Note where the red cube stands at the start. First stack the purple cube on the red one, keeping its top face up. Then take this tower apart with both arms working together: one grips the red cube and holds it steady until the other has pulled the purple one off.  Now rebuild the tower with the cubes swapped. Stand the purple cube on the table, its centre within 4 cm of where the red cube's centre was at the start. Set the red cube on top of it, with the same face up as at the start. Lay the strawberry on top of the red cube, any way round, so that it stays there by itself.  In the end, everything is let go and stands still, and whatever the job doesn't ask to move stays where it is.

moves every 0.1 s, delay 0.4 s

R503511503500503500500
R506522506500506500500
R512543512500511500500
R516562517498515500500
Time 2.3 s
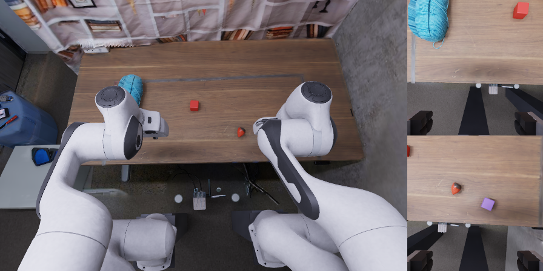C570 R562690318501600501600499507079e566605202 L440690315500600499600500502078e440604200

R521579521497518501500
R523588524496520501500
R523592525495520501500
R522594525495520501500
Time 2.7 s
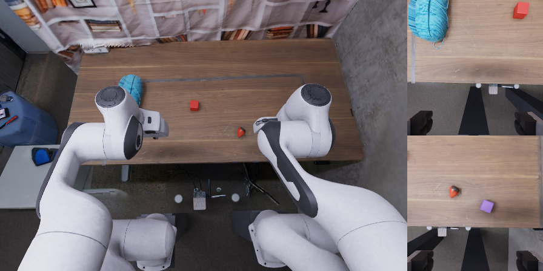C570 R563694320501600504600499501078e565604205 L440690315500600499600500502078e440604200

R518589521495517501500
R515584519496515501500
R511570516497510501500
R508560514497507500500
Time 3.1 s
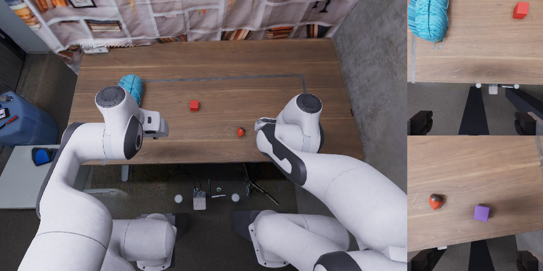C570 R569716325500600504598500482078e565599226 L440690315500600499600500502078e440604200

R505544510498505500500
R503533508498504500500
R502521506
R502513504
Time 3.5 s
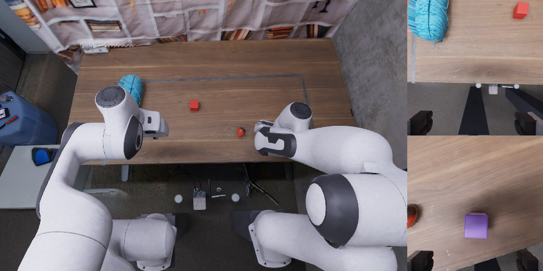C570 R573740329500600501595500469078e567600255 L440690315500600499600500502078e440604200

R502508504
R502507503
R502507502
R502507502
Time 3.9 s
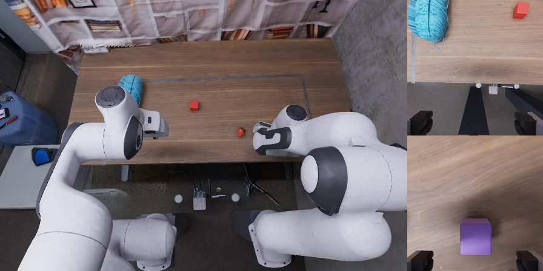C570 R573746331500600500595500467078e568603265 L440690315500600499600500502078e440604200

R502507502
R502506502
R501505501
R501502501
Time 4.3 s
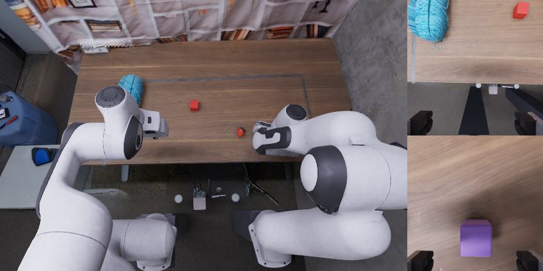C570 R573747331500600500594500467078e568604266 L440690315500600499600500502078e440604200

hold
hold
R500498499
R500498499
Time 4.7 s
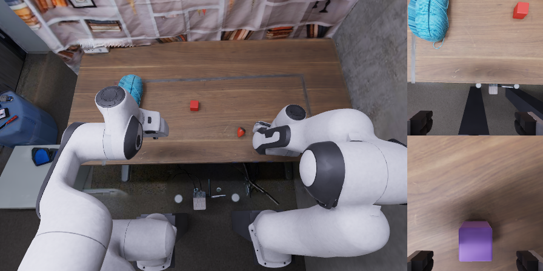C570 R574748331500600499594500466078e568604268 L440690315500600499600500502078e440604200

R500498499
R500498499
R500498499
R500498499
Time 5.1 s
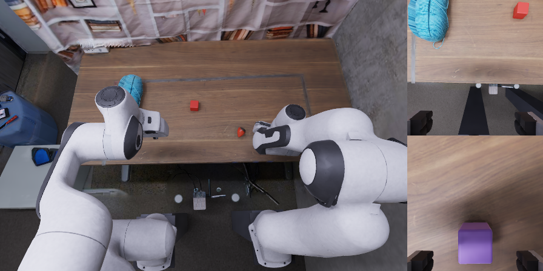C570 R574749332500600499594500466078e568605268 L440690315500600499600500502078e440604200

R500498499
R500498499
R500498499
R500498499
R500498499
R500498499
R500498499
R499501498
R499504498
R499507498
R499510497501499500500
R499513497
R499515497
R499517497
R499519498
R499520499
R499521499
R499521499
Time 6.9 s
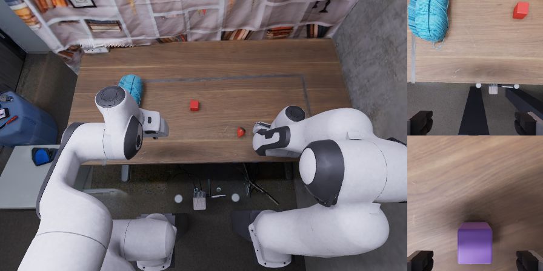C570 R574749331500600500594500466078e568605269 L440690315500600499600500502078e440604200

R499520500
R499520501
R499520501
R499520502
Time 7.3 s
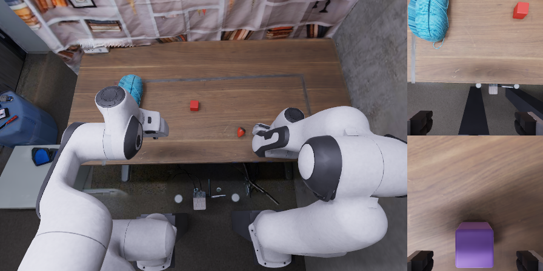C570 R574752331500600501594500466078e569606271 L440690315500600499600500502078e440604200

R500521503
R500521503
R500520504
R500517505
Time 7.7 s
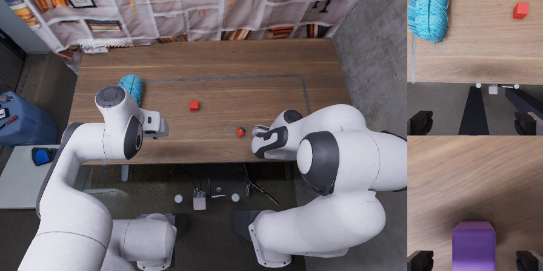C570 R574755330500600501594500466078e569607274 L440690315500600499600500502078e440604200

R500515505
R500512505
R500511505
R500511504
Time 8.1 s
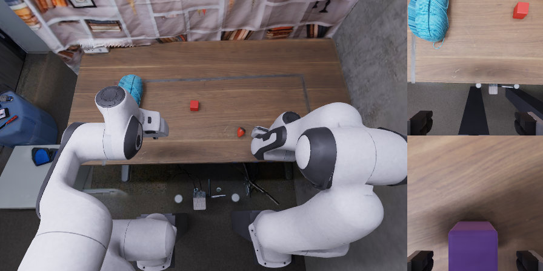C570 R574757329500600501594500467078e569609277 L440690315500600499600500502078e440604200

R500511504
R500511503
R500508503
R500505502
hold
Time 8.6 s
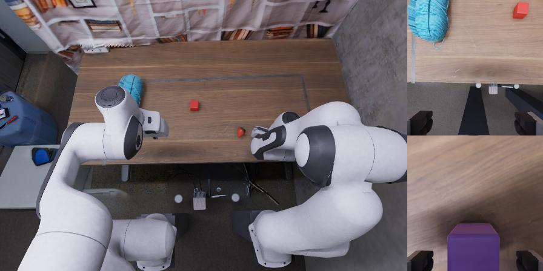C570 R574758330500600500594500466078e569610278 L440690315500600499600500502078e440604200

hold
R500497500
R500497499
R500497499
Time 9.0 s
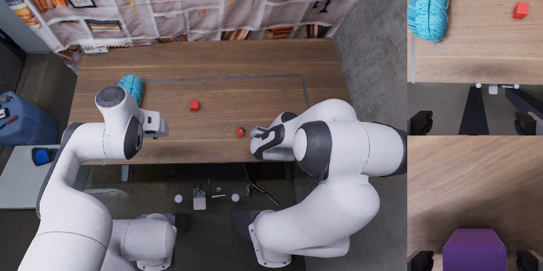C570 R574761331500600500594500466078e569612281 L440690315500600499600500502078e440604200

R500497499
R500497499
R499497499
R500497499
R500497499
R500497499
R500497499
R500497499
R500497498
R500498498
R499499497
R499500497
R499500497
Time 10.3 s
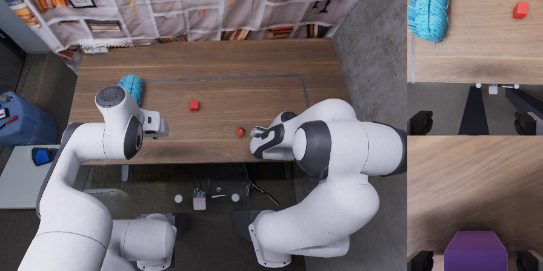C570 R574761331500600500594500467078e569612281 L440690315500600499600500502078e440604200

R500500498
R500500499500500500460
R500500500500500500460
R500500500500500500460
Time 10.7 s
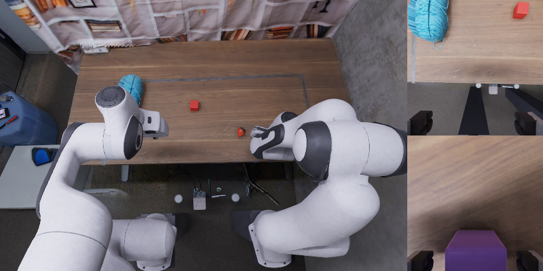C570 R573761331500600500594500467078e569612281 L440690315500600499600500502078e440604200

R500500500500500500460
R500500500500500500460
R500500500500500500460
hold
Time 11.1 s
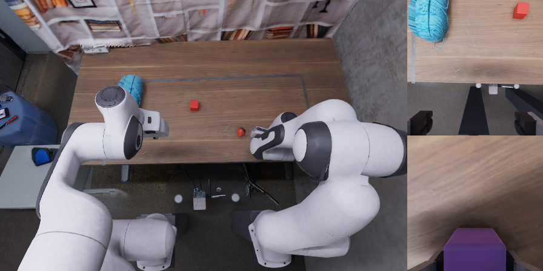C570 R573761331500600500594500467041e569611281 L440690315500600499600500502078e440604200

R494492504500495500490 L502507509498497500500
R487484508500491500490 L505514518496494500500
R476471514500482500490 L509527534493489499500
R466461520500476500490 L513538549489485498500
R456456526500470500490 L518550564485481497500
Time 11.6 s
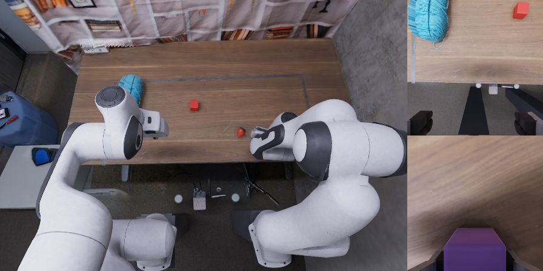C570 R573760331500600500595500468041e569611280 L440690315500600499600500502078e440604201

R450455531500467500490 L521559574482478496500
R445463535499465500490 L522565580480476495500
R443472537499465500490 L523567582480475494500
R440485540499465500490 L523567582480473492500
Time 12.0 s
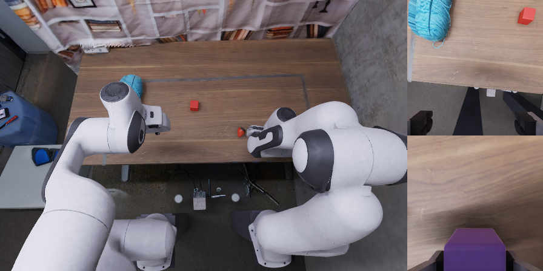C570 R565752335500600501599500489041e566607274 L442696322501600495599500514078e441601215

R437494542499465500490 L524565580480471491500
R435502544499464500490 L525562575480470489500
R432510547498464500490 L525559572480469488500
R431515550497464500490 L524554566482468486500
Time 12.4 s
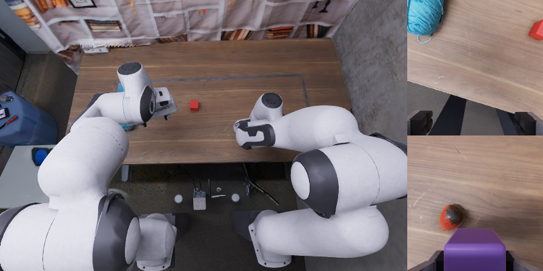C570 R550741342499600501598500522041e563604267 L447710340508598482594499535078e441599245

R430518551497465500490 L524551561483468485500
R429518553497465500490 L524546554484468483500
R429517553497465500490 L524542548485468482500
R428516553497465501490 L524537541487468481500
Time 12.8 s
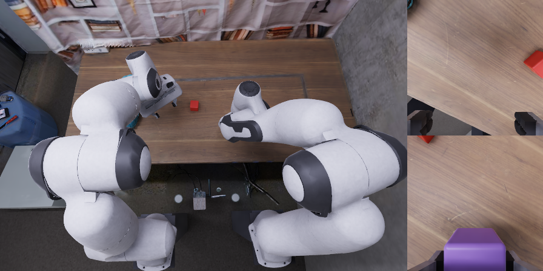C570 R528736353500600503580498561041e558607272 L454729362528591470576499565078e440613279

R428516553497465501490 L523533535488469480500
R433517550498468501490 L521527527490471481500
R437518548498470501490 L519523522492473482500
R448523541498476501490 L516518517494477485500
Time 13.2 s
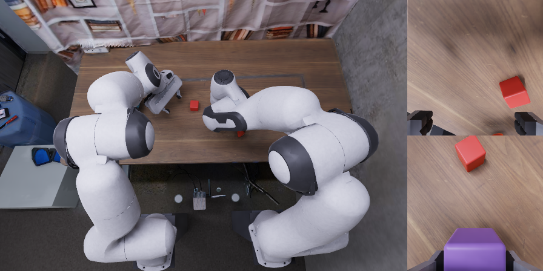C570 R510737363501600502555498583041e554613282 L460741374549582471553498585078e437625293

R458527536498481501490 L514514514496480487500
R472530527498488501490 L511511511497485491500
R483530521498494501490 L508509508497488493500
R491523515498497501490 L505507505498492495500
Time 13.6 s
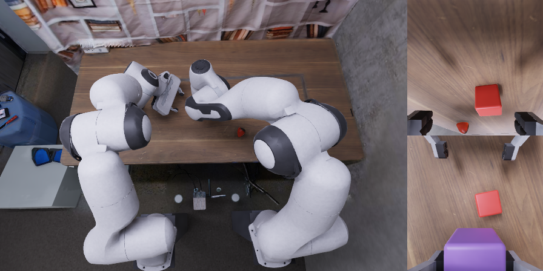C570 R491737374501600502523498597041e549622292 L466748381570569481527499596078e433634300

R495516512 L504505503498495497500
R496511511 L503505502498496497500
R496508510 L503505501499496498500
R496508509 L503505501499497498500
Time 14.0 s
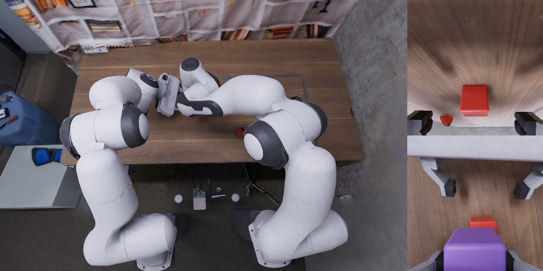C570 R483743379500600501510499600041e545630298 L468750383577562490514499599078e431636301

R496509508 L502505500499498498500
R497507506 L501504500
R499505504 L500502500
R500501502
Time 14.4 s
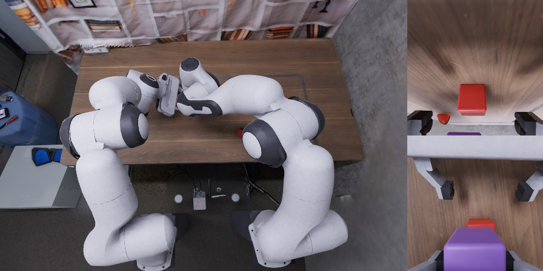C570 R483744380501600500509499600041e545633299 L469751384578561492511499599078e431637301

R501498500
R501497499
R501497498
R501498498
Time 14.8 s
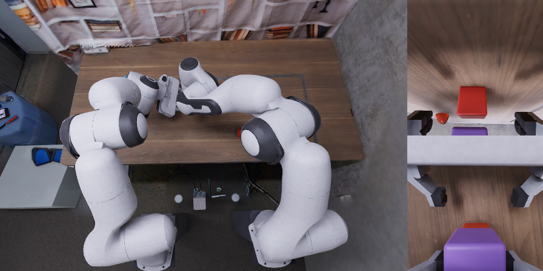C570 R482747382500600500509500600041e545635301 L469752384580560492510500600078e430638302

R501498498
R501498498
R501498498
R501498498
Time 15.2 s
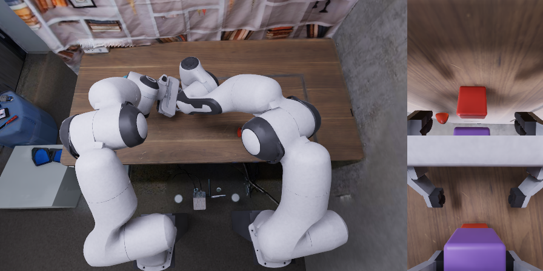C570 R481747383499600499509501600041e545636302 L469752384580560492510500600078e430638302

R501498498
R501498498
R501498498
R501498498
R501498498
R501499498
R501500497
R501500498
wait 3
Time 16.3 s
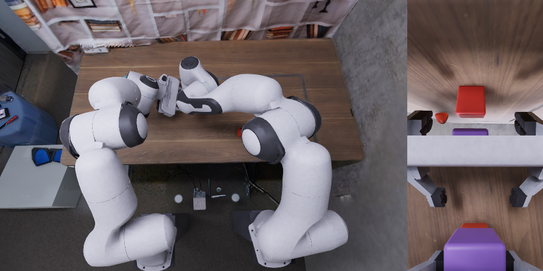C570 R482746382499600499509501600041e545635301 L469752384580560492510500600078e430638302

hold
R501504501
R502506502
R503508502
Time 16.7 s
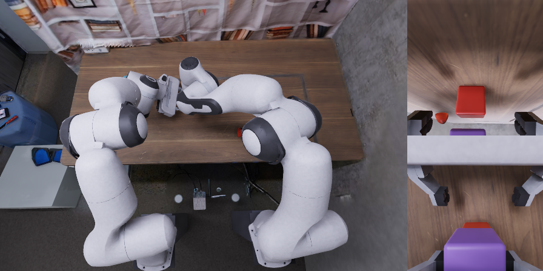C570 R482746382500600499509501600041e545635301 L469752384580560492510500600078e430638302

R503509503
R503511504
R502511505
R500510505
R499510505
R498509505
R497509506
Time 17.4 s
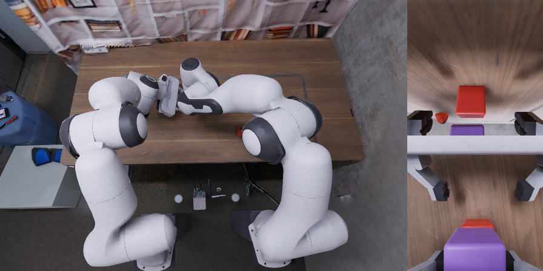C570 R483747381501600499509501600041e545635301 L469752384580560492510500600078e430638302

R497509506
R497509506
R497509505
R497507504
R498505504
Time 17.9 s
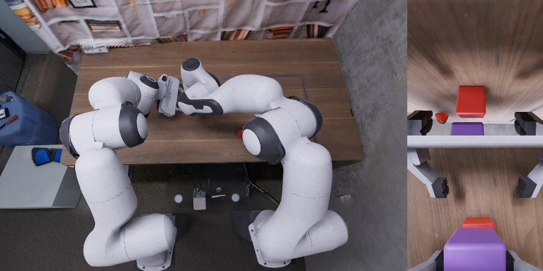C570 R484748381501600499509501600041e545635301 L469752384580560492510500600078e430638302

R498502504
R498503503
R498504503
R499506501
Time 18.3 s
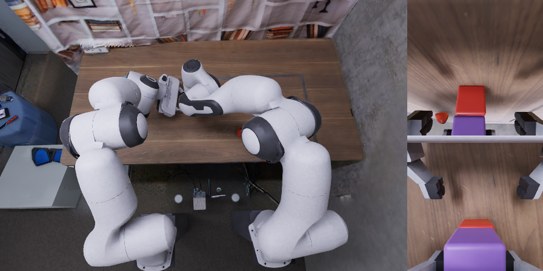C570 R484750382500600500509501600041e545636302 L469752384580560492510500600078e430638302

R500508499
R501511497
R501513496
R501516496
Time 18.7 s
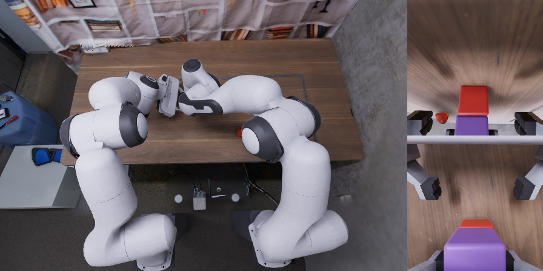C570 R483750383499600500509500600041e545637302 L469752384580560492510500600078e430638302

R501519496
R501522496
R501525496
R500500500
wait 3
R500500500500500500537 L502502499
R500500500500500500537 L505504499
R500500500500500500536 L507506499500499500500
R500500500500500500515 L508507498
L509509498
L507509499
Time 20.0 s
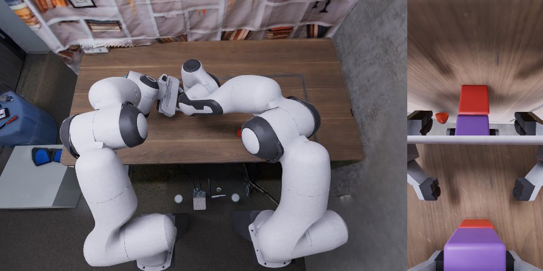C570 R483750383500600500509500600052e545637302 L469752384580560492510500600078e430638302

L507511499
L507512499500497500500
L509513499500496500500
L510514500500496500500
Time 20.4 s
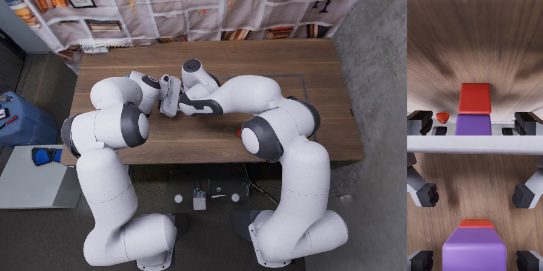C570 R484750383500600500509500600079e545637303 L471752383579560491511500599078e431638302

L511515500500497500500
L509513500500497500500
L509513501500497499500
L509513501500496499500
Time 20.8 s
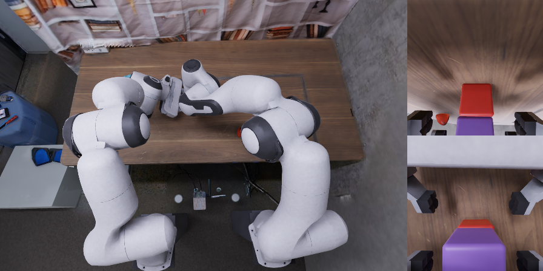C570 R483750383500600500509500600079e545637303 L473753383579561491511500599078e432638302

L510514501500496499500
L511515501500497499500
L512515501500497499500
L510513501501497499500
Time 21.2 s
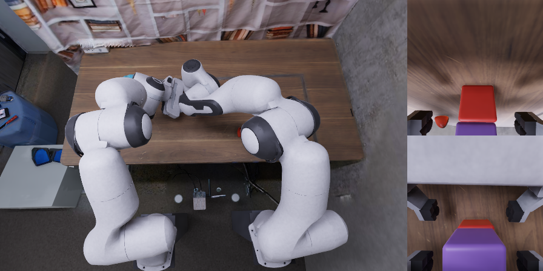C570 R483750383500600500509500600078e545637303 L475754382579561491511501599078e433638303

L510513502501497499500
L510513502501497499500
L511513502500497498500
L512514502500497498500
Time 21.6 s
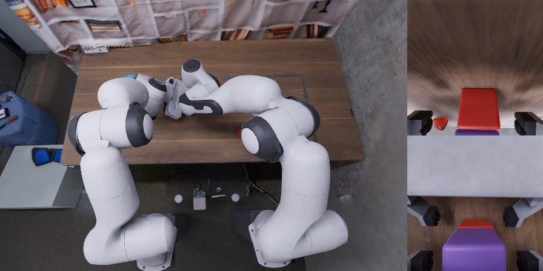C570 R483750383500600500509500600078e545637303 L477756382578561491511501599078e434639303

L512515502501497498500
L510513503501497499500
L508511504501497499500
L506509504501497499500
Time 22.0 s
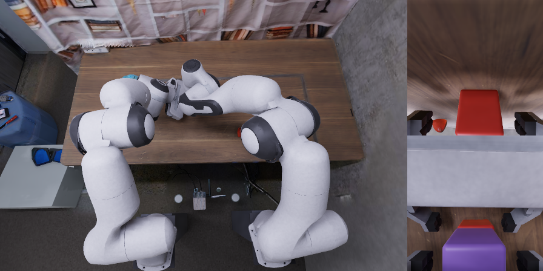C570 R483750383500600500509500600078e545637303 L479757382578561491511501599078e434640304

L505508505501497499500
L504508505501497498500
L504508505501497498500
L504507504500497498500
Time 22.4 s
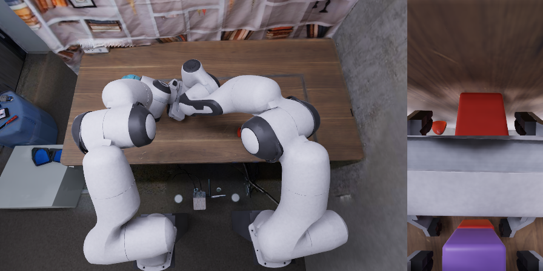C570 R483750383500600500509500600078e545637303 L480759381578562491511501599078e435640304

L502506503
L500503503
L498500504
L498498504
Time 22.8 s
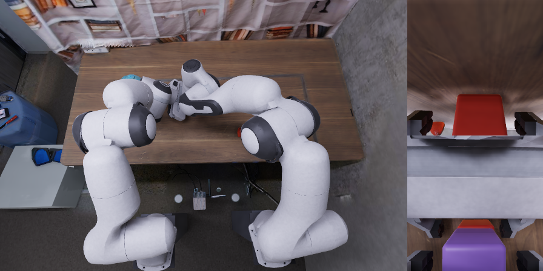C570 R483750383500600500509500600078e545637303 L481760381579561492509500600078e435641304

L499498502
hold
L501499498
L501500498
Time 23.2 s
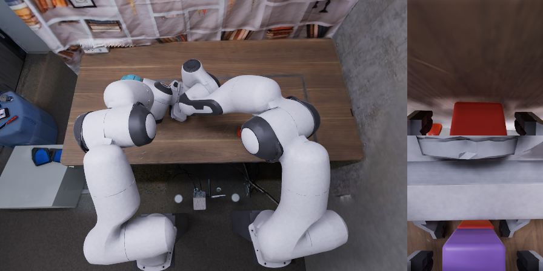C570 R483750383499600500509500600078e545637303 L481761382579561494508500600078e434642305

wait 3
R500500499500500500460 L500500499500501501460
R500500499500500500460 L500500499500501501460
R500500499500500500460 L500500499500501501460
R500500499500500500460 L500500499500501501460
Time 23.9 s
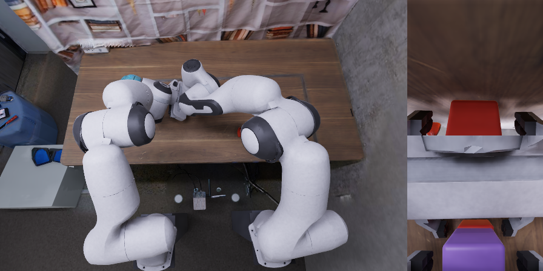C570 R483750383500600500509500600078e545637302 L481761383580560494507500600078e434643305

R500500499500500500460 L500500499500501501460
R500500499500500500460 L500500499500501501460
hold
hold
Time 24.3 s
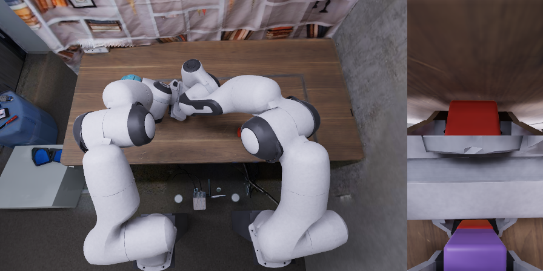C570 R483750383499600500509500600041e545637302 L481761383580560494507500600041e434643305

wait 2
R500497499
R500494499
R500486499
R500477500
R499468500
R500464499
R501470497
R501477496
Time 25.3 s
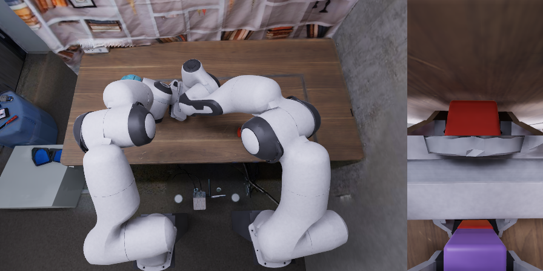C570 R483749383499600501509500600041e545636302 L482761382580560494508500600041e434643305

R502488496
R502496496497500500490
R502500497497500500490 L492494500
R502501498497500500490 L486488501
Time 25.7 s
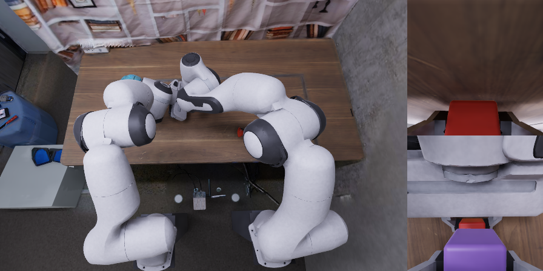C570 R483739384499600502509498600041e546632299 L482761382579560493509500600041e434643305

R502500499 L474479502
L466470502
L461464502
L459462501
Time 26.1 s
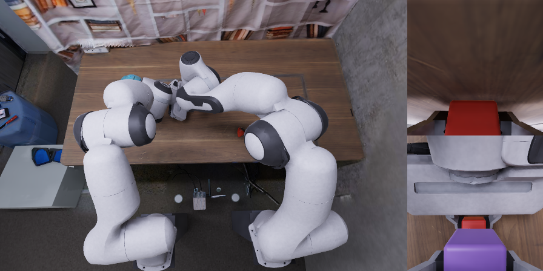C570 R483738383500600502509498600041e546630298 L481761383579561493509500600041e434642305

R500507502 L465467499499498498490
R499515502 L471473498499498498490
R498530502 L482481496
R498543502 L489486494
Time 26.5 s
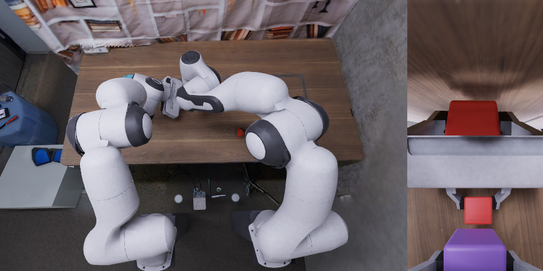C570 R483737382500600500509500600041e546630298 L471755384578562493509499600041e432639303

R497551504 L496491494
R497553506 L499493493
R497547508503499499490 L501493493
R496539510504499499490 L501493494
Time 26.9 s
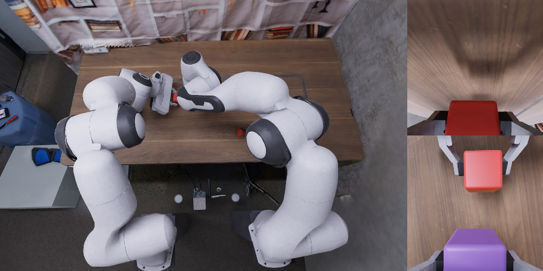C570 R484740382500600498509502600041e547631299 L461748386578562494508499600041e429636300

R495529511505499498490 L501493494
R495522512505499498490 L500493494
R495517511505499498490 L500494494
R495514511505499498490 L500494495
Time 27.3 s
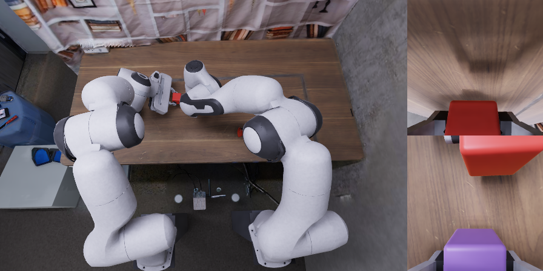C570 R485753380498600496510505599041e546637303 L460748386578562494508499600041e428635300

R495512511505499498490 L501496497
R496510511505499498490 L501498499
R496510511505499498490
R496510510505499498490 L501501501
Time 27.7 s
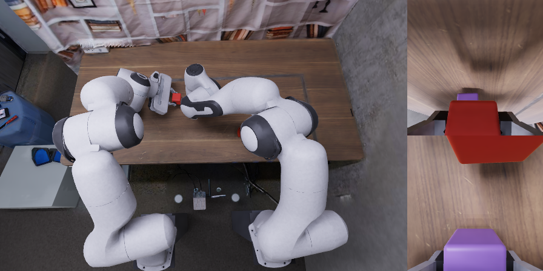C570 R485757380498600495510505599041e545640304 L460747385579561494508500600041e428635300

R496510510505499498490 L501502501
R496509508503500498490 L500502502
R496507505 L500502502
R498503503 L500502502
